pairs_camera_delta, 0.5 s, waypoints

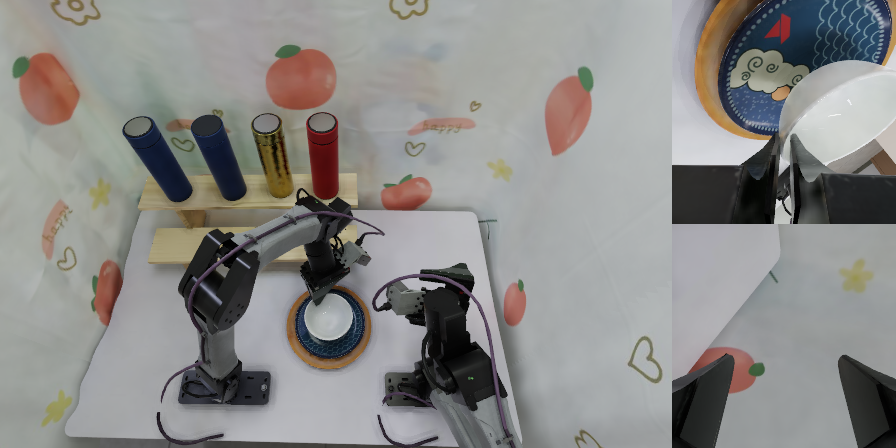R 254 128 803, 17 -51 84, 7 -85 -53, 86. L -43 176 890, 19 77 61, 45 48 -75, 8. Camera 927, -1 -52 -85

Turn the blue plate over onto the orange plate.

R: position x=+0 y=+0 z=+0 rotation rx=-0.1 ry=+0.0 rz=+0.0 grip=+1 | L: position x=+3 y=+5 z=+19 rotation rx=+2.0 ry=-0.3 rz=-0.5 grip=-8
